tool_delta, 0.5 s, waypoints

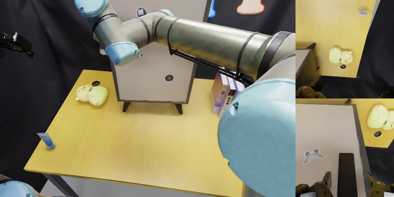R -127 384 674, 2 73 68, -100 0 3, 58. L -409 328 498, 2 88 47, -100 0 4, 88. Camera 896, 0 73 69, 100 1 0

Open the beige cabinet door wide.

R493499505501499501442
